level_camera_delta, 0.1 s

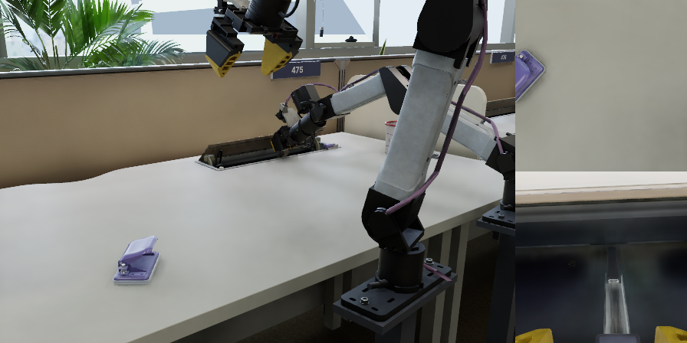R 76 343 1530, -49 58 65, 80 1 60, 42. L -21 58 837, -35 87 34, 72 2 69, 94. Camera 380, 0 27 96, 100 0 0

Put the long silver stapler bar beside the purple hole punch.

R500524505497500497499 L500500500
